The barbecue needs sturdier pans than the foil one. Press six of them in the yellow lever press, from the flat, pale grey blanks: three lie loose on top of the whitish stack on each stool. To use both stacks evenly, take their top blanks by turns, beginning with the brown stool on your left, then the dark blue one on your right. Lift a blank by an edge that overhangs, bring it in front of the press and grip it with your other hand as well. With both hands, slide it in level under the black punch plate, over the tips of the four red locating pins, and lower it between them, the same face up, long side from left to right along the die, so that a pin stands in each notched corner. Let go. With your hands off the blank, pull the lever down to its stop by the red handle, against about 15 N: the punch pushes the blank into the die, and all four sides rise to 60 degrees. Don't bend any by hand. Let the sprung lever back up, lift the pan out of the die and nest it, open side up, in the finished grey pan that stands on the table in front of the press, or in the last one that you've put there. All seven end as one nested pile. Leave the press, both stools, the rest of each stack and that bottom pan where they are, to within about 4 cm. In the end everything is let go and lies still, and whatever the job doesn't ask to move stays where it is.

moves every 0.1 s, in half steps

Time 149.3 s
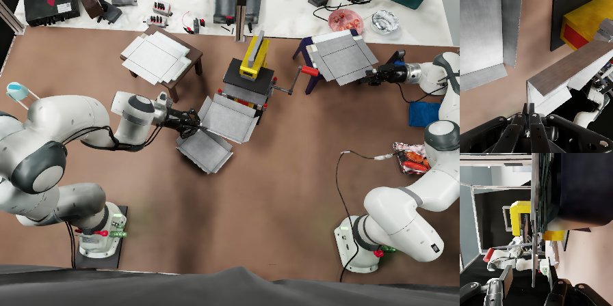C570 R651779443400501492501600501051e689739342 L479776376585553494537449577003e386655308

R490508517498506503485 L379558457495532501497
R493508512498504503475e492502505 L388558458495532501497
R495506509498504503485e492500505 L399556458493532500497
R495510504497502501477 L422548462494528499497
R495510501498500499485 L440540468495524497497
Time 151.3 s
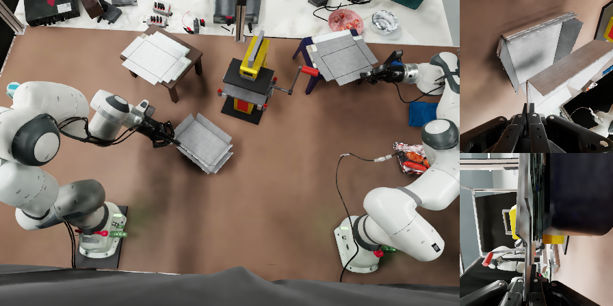C570 R649780444400500494500600500003e688739343 L453790366579554471556453568003e379657319

hold
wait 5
L499510502
L498520503
R501490498 L496544502500500500497
R502482497501500503497 L497570505
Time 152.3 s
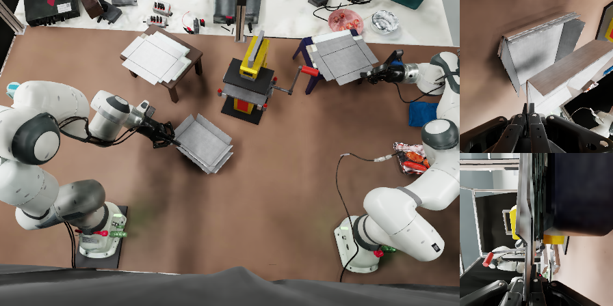C570 R649780445400500494500600500003e688738343 L453791366579554471556453568003e378657321

R501464487504500505497 L497578505498502499497
R502450478506500506497 L500576507
R491452453506500506497 L504566509
R483460431506500506497 L505560510
R465474392504500505497 L506550506
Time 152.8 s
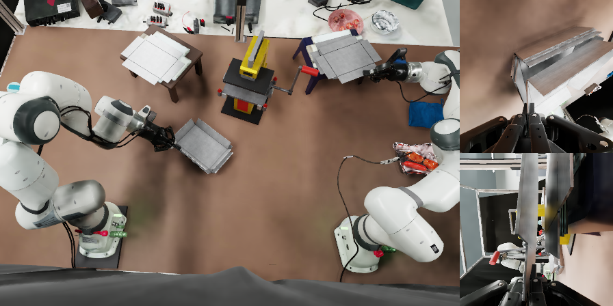C570 R649774442400498495498600501003e692730339 L452802366579553470556454569003e374663333

R449482360 L507544504
R431488323e554326383 L505532503
R416488298502500501497e536318375 L505522503
R399494276 L502516504503502499514
R380504257 L501512503503502502511
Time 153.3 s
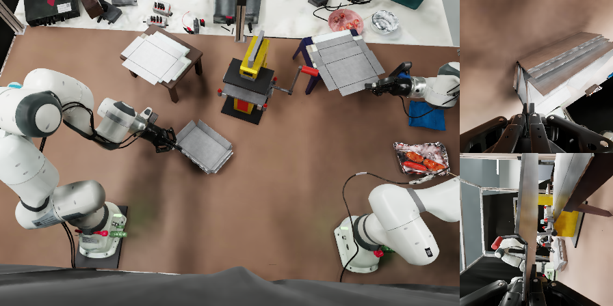C570 R646770421400497499497600504003e700708322 L453806367580552470556454568008e372666338

R364508245496494500497 L500510500502502501511
R358508247 L500510500
R359502261498498499497 L492502493
R369494283 L488492488
R365488306506504494497e404360431 L480476479
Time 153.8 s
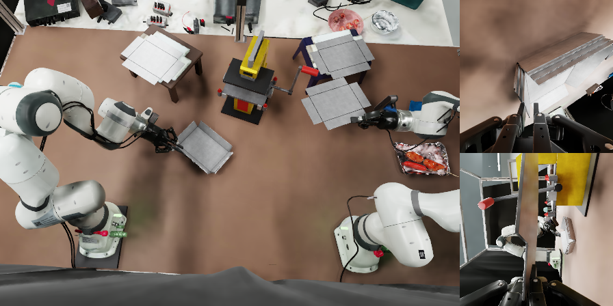C570 R625772383400493498493600500003e697687306 L453806367580552470557453568015e372666338

R357488323507504492497e388368446 L470460468
R336492345506502490497 L471440466494498506500
R323496360507500488497 L473424467489498510500
R310498385507500488497 L485416470491498511500
R307500402509500489497 L497416470496500511500
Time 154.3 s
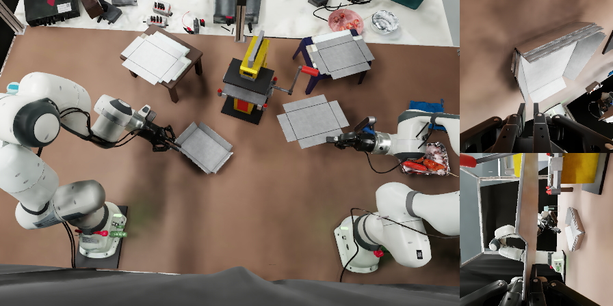C570 R596770362400494505494600500003e682671302 L452798365579553468558455568015e375661329

R304502422508500491497 L521418466507500504500
R303502435509498493497 L538422460517500499500
R302500446509496496497e437492558 L568414457532498489512
R299494454510496499497e450510575 L589406453545498483512
R303488463512500500497 L604392451560494478532
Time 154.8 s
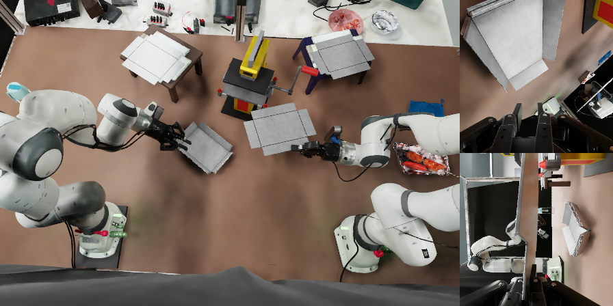C570 R561773355401500511499600498003e669667311 L466783362582551476555441559026e384655309

R309484469512502503497 L609380451570492477523
R328478483510510506497 L599378457577488476524
R344474499511516509497 L585380463579484478515
R357472517511524509497 L561398476575482480507
R364474528509530508497 L543414486567480482500e486542333
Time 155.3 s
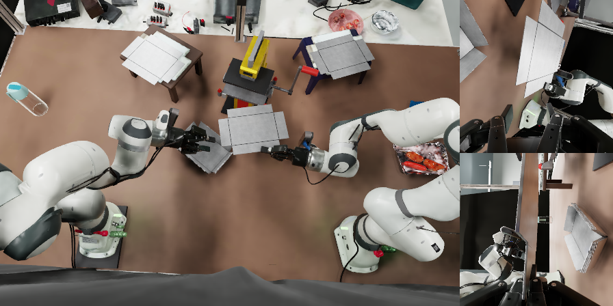C570 R535774354402502521502600500003e660671324 L489762355591541498540414532051e389656276

R380478533509532508497 L525434497556482485500e484538379
R393480531508530507497 L515448502546484486500
R416478524508522510497 L505468508534488490500
R434472516508514510497 L497482510523490493500
R455472508508508510497 L488496512514490497500
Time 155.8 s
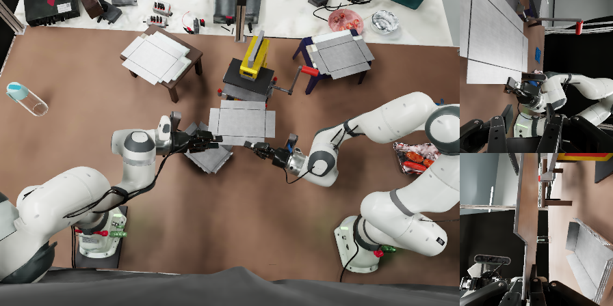C570 R519775361409503541503600500003e652679336 L496750353595530513529405507051e387660262

R470470503508502510497 L485504510507492500500
R476470497508500510497 L481508508504492500500
R480468495508498510497 L481510508502492501500
R479468492508498510497 L481510508502492501500
R477468491508498510497 L481510508502492501500
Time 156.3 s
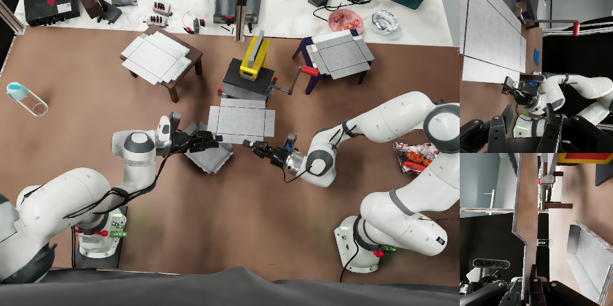C570 R518775362409502542502600500003e652681338 L496750353595529515528404505051e387661261

R478470489509498508497 L484508507502494501500
R481476489508496507497 L488504504
R487482490504496505497 L492500505
R494488494 L497498505
R499492497 L500498504
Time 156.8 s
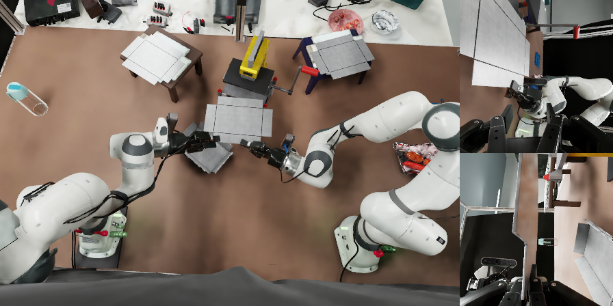C570 R515772361409498542499600503003e653682339 L494751353594529517529404504051e387662258

R501496498 L502500504
R503498499
R504500500
R504500500 L504500500
R506502501 L505500499
R506502501 L505498499
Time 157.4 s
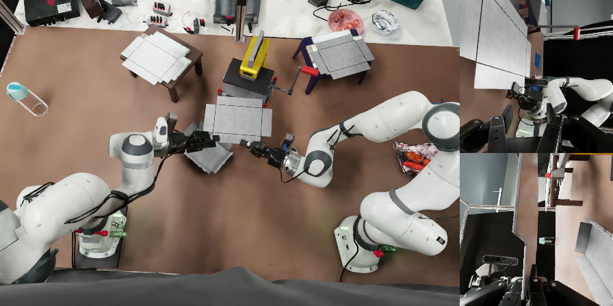C570 R515771361409497541498600504003e653682339 L494751354594530518529404505051e388662258

R504502500 L505498499
R503502499 L504498500
R502502497 L504498500
R502502497
R502502497
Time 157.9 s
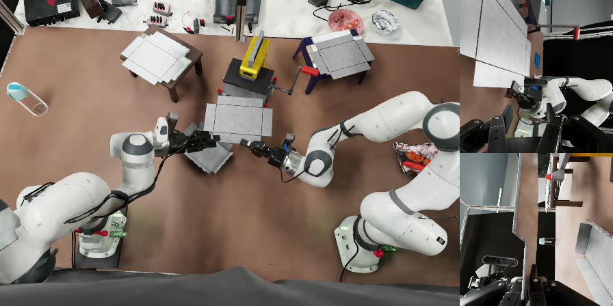C570 R516771361409497541498600504003e653682339 L494751354594529518529404505051e388662258

hold
hold
hold
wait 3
L501508498502500497500
L503518499501498494500
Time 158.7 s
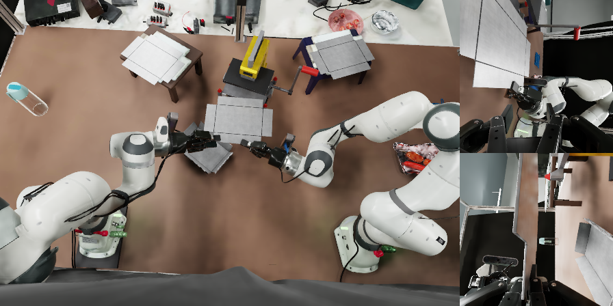C570 R516771361409497541498600503003e653682339 L494751354594529517528404506051e388661261

L508542498505496484500
L512564500507494474500
L513588501509494466500e533452716
L515600507509492461500e496460848
Re510508503 L516588512506490464500
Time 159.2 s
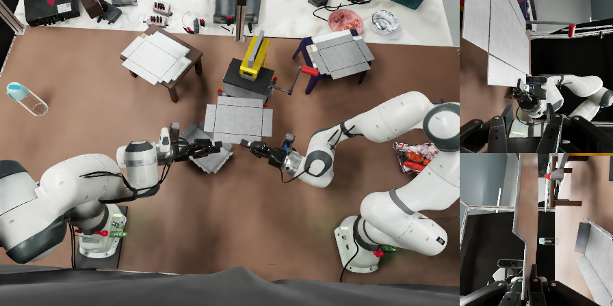C570 R516771361409497541498600503003e653682339 L497761352598513518513401499051e393657281

Re510510506 L519584519503486467500e425534919
L523578528496484476500e430558860
L529566525488486481500e436572793
L538546523485488486500
L536528529491490492500
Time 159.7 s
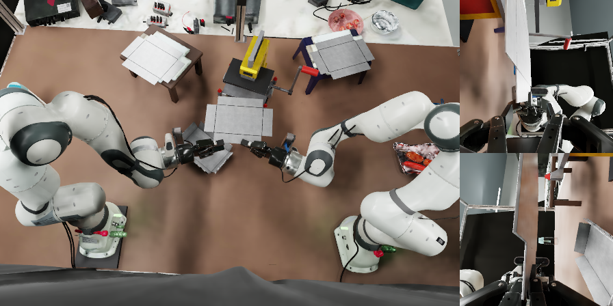C570 R516771361409497541499600504003e654682339 L500769359596500527500400500051e385660327

L530518527498492496500
L522516522
Re516520512 L514518508501498505485
Re518522513 L508520498502500508485
L506522490502502508475e494512517
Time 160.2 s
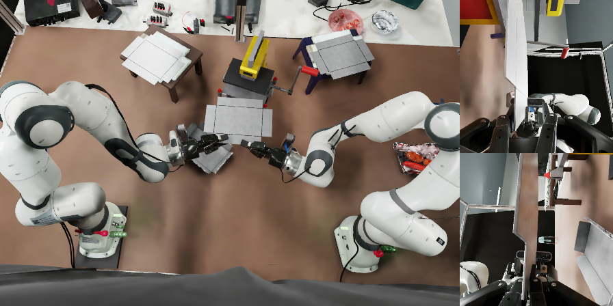C570 R516771360409497541499600503003e655683339 L503768364595497530496400501038e383665336

L506522487502502508485e493510519
L506522487502502508478
L503520488502502508485
L503514490501502505482
L502512492501502505487
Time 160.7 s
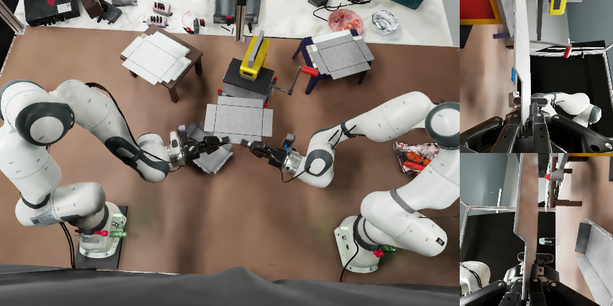C570 R516771361409497541498600503003e657686341 L503770364595499530498400501009e382666338

L503508490501502505488e486508515
Re505506503 L505504491501502503494e486510515
Re505506503 L503502495502502501495
L502502497
R501502510500502500497 L502500508
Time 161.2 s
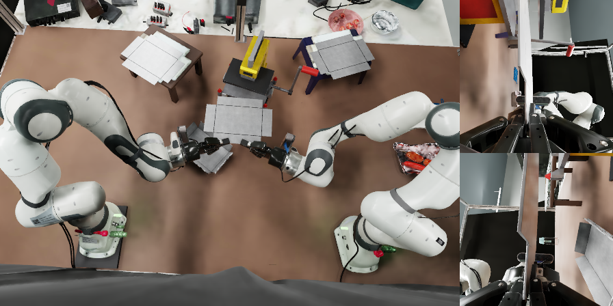C570 R516771361409497541499600504003e657686341 L504771363595500530500400500003e380668340

R501500522500504500497 L504500521500506500500
R503500553500510500497 L505498554500510500497
R505500580500514500497 L508498584500514500497
R507500609498520499497 L511500614497518501497
R508502626496522500497 L511502633496522500497
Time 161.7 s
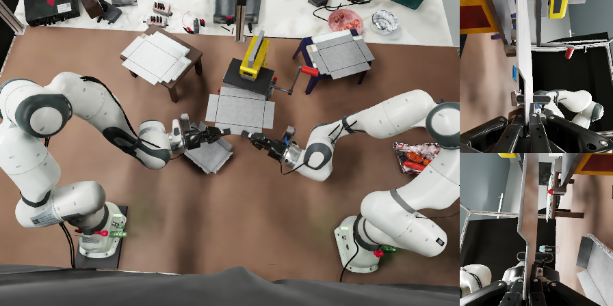C570 R517770372411496546499600506003e658687341 L505770375597500523500400497003e378670344

R508506633496524500497 L513506641493522500497
R510510634495526501497 L513510641493522500497
R509516625493524500497 L514516632493518500497
R510520616493524500497 L513522622492518502497
R509522606493522500497 L513524610492516502497
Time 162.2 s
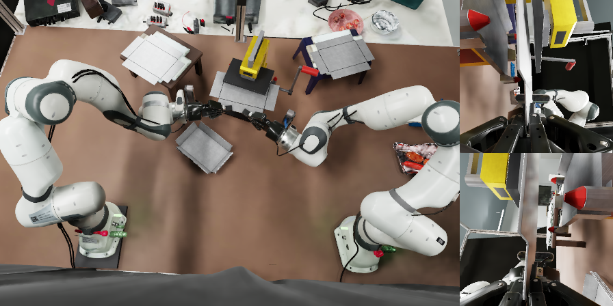C570 R518769395418496557499600507003e657690344 L507769399600499509499400497003e375679353

R507522600494520499497 L514522604492516502497
R506520579494516499497 L510522583492512502497e528540531
R505518561496514500497 L508520563492508502497e527530521
R503516534496510500497 L506516536493504503497
R499512518496508500497 L501512517493504503497
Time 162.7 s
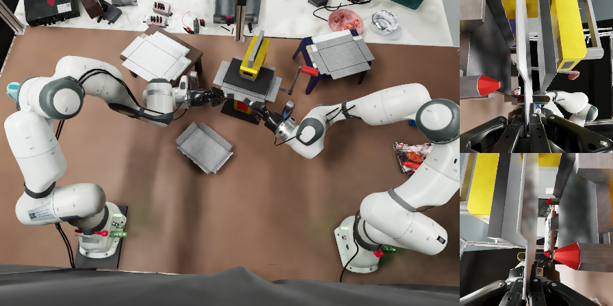C570 R520771407422496563499600505003e656693346 L509771412600499503499400497003e377686359

R498508508496506500497 L499508506493502503497
R495506504 L499506502493502503497
R496506502 L499506502495502501497
R496506502 L499506502495502501497
R496504502
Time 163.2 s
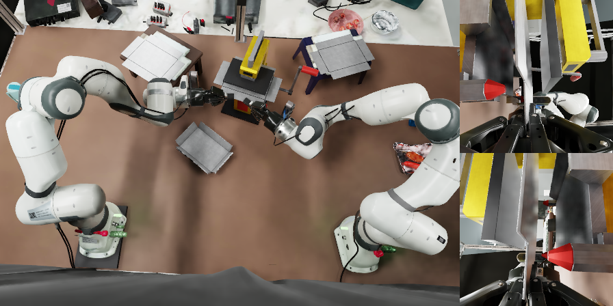C570 R520772408423498564500600503003e655693346 L509772413600500503500400499003e378687360

hold
R497496501 L500496496
R498494499 L500492496
R499494497 L501492494
R499494497 L501492494
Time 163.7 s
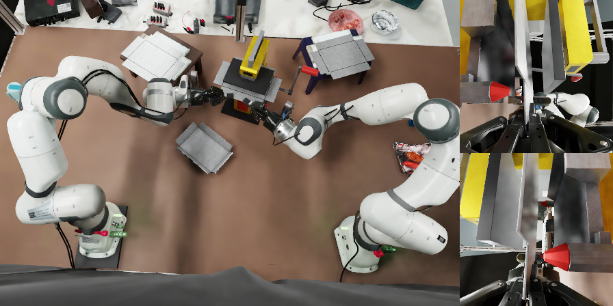C570 R519772408424498565500600502003e655693347 L508773414600500503500400500003e379687360

R499494497 L501492494
R499496497 L502494492
R500498496 L502496492
R500500496 L501498491
R500500496 L502500489
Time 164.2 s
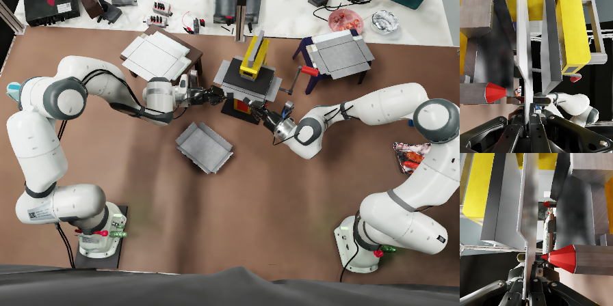C570 R519772409424497565500600504003e654693346 L508772414600500503500400500003e379686359

R500500496 L501500491
L501500494
L501500494
L502498497
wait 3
R501502505500498500497 L502502501
R502506508500496500497 L502504501500496500497
R502512508499494502497 L502510504
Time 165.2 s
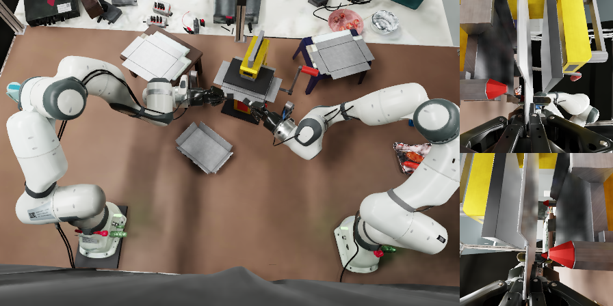C570 R520772408424498564500600504003e654692346 L508772413600500502500400500003e379686359

R503518511499492502497 L502516504500494500497
R503524511500492500497 L503524507500492500497
R502530513e512536519 L502530508500492500497
R502534513e513542522 L502534508502494501497
R501538514 L501538510503494499497
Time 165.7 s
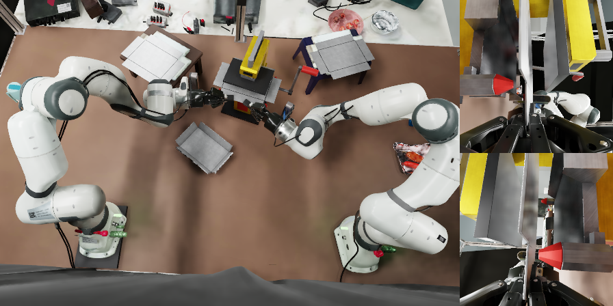C570 R520774407422497562500600505003e654693347 L509774412600501503500400501003e379686359

R501540514 L500540512503494499497
R500540516 L502540513503494499497
R501534517 L502534515503494499497
R503528518 L502528515503494499497
R501526517499500502532 L502526515503494499532
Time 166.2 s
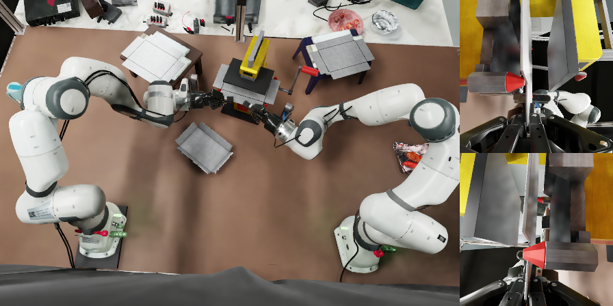C570 R520776407421497562500600505004e654695348 L508776412600501503501400502004e380688360

R501526517499502502532 L502528515503494499532
R501526517499502502530 L502528515503494499531
R501526510497500501521e521546520 L500524519504494498522
R501524505497500501512e522542518 L497520524503492499513
R500520500 L498512522503494499500
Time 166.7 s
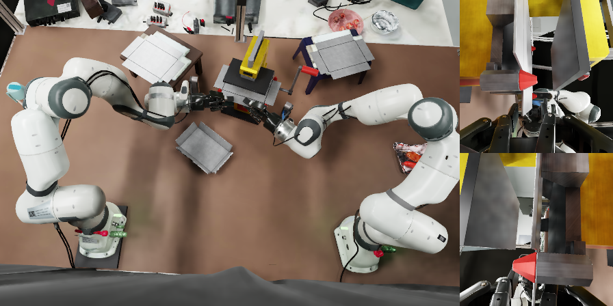C570 R519778409422496562499600505035e654698349 L509779412600500504500400501036e380690362

R503518499 L499504518
R505510499 L501500510
R507504497 L500498504
R504496498
R501492498
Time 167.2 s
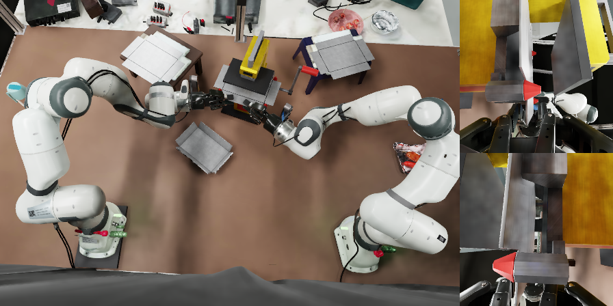C570 R520781409422497562499600503035e656702351 L509780414600500506500400500036e380691363

R501490498 L500498496
R501492498 L500498496
R501494498 L500496496
R503496499 L499496497
L499496497
